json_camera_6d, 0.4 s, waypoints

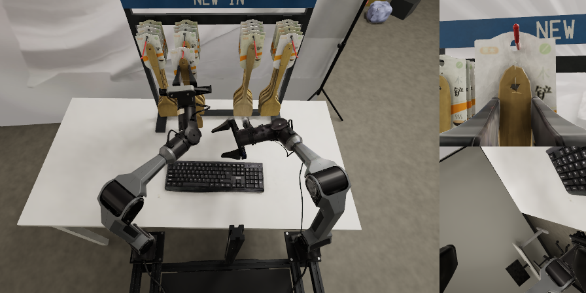R 2 -12 891, -93 22 30, 33 85 40, 99. L -113 -245 766, -8 -98 17, 100 -7 6, 27. Camera 1016, 0 -51 -86
{"right": {"position": [0.002, -0.012, 0.891], "rotation": [0.167, -0.474, 0.864, 0.329, 0.853, 0.405], "gripper": 0.099}, "left": {"position": [-0.113, -0.245, 0.766], "rotation": [0.046, -0.175, -0.983, 0.995, -0.074, 0.060], "gripper": 0.027}}

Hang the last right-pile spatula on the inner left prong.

{"right": {"position": [0.002, -0.012, 0.891], "rotation": [0.167, -0.475, 0.864, 0.329, 0.853, 0.405], "gripper": 0.100}, "left": {"position": [-0.113, -0.296, 0.800], "rotation": [0.022, -0.191, -0.981, 1.000, -0.008, 0.024], "gripper": 0.000}}
